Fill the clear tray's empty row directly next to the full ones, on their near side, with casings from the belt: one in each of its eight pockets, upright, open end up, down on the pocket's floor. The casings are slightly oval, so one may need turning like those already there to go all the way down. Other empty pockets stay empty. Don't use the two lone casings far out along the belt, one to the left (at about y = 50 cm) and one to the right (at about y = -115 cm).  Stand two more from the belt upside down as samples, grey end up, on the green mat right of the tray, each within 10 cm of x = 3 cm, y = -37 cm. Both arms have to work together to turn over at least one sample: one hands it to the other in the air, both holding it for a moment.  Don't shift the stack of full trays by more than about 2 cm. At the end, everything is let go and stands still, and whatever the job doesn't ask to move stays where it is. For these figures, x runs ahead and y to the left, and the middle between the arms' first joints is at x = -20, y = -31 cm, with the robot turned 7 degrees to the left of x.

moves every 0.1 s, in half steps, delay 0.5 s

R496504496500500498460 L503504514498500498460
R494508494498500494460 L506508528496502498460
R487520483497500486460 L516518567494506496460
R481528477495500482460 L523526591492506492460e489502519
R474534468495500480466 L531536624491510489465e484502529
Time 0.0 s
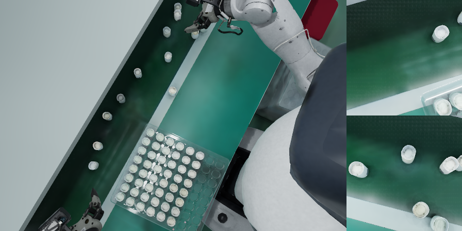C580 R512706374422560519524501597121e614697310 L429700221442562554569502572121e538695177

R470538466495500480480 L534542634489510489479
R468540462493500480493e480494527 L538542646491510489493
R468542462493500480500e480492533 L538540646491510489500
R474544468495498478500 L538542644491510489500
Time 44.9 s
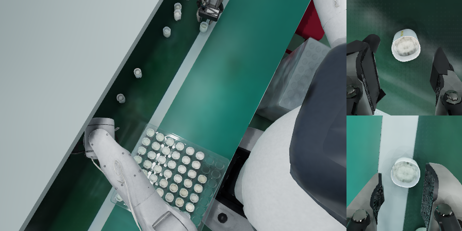C580 R531740384484587454406501535035e585640363 L429737263467594497491500600041e502680204

R500508498 L502508500
hold
hold
hold
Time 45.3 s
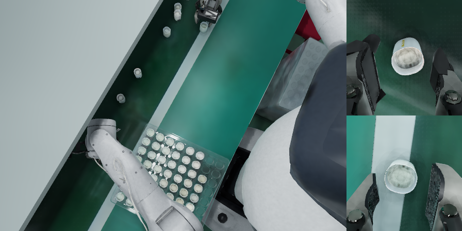C580 R531744384484587453406501535043e581644361 L429743263466594496493502600041e505681207

R500500500500502502460 L500502500500500500460
R500500500500502500460 L500502500500500500460
R502498502500500500470 L500502500500500500471
R502500502500500500473 L500500500500500500472
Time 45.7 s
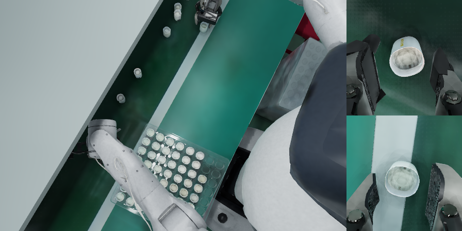C580 R531746384484587453406501535043e581646360 L429745263467594496492501600041e506682208

R500500500500500500473 L500500500500500500472
R500500498500500500473 L500500500500500500472
R500486498 L500496500
R500472500 L500492500
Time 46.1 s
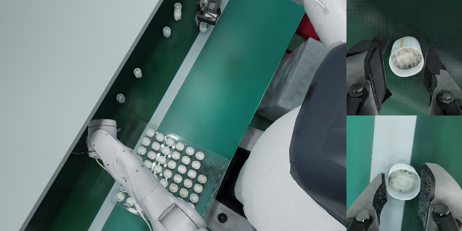C580 R530746383483587453406501535028e581646360 L429745263467594496492501600028e506682208

R501440490 L500478500
R501420474 L498468498e512504509
R496424426 L496456500500502502490e513504511
R495442384500498504490 L504456504502504498490
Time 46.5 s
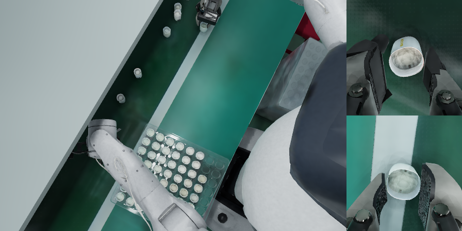C580 R531746383484587453406501535028e582645361 L429745263467594496492501600028e507682208

R496458356496496504490e580462505 L508456500502524500490
R496466358496496504490e558472501 L510456495500542502490
R502478358 L523462491500556502490e513522453
R502482358498496502490 L529468490500566502490e511520447
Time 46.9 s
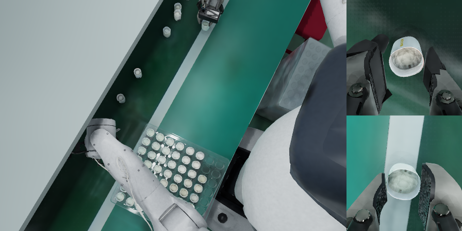C580 R531735379485588454406502535028e590635364 L429740263467594495493502600028e507682208

R502486356498494502490 L537474488502568500490
R502488356 L535476484500568500490
R504492354 L537478486500568500490e472490420
R504494354500494500490 L535480484498568502490
